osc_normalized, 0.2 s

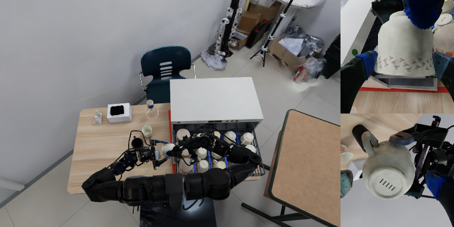R 216 6 281, 3 82 -58, -63 46 62, 91. L 221 26 266, 23 -94 -27, -88 -8 -46, 68. Camera -129 16 1263, 50 -2 -87, -7 -100 -2

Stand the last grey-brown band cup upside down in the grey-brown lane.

[0.006, 0.000, -0.005, 0.000, 0.000, -0.013, -0.11, 0.000, 0.000, 0.000, 0.000, 0.000, 0.000, 0.41]
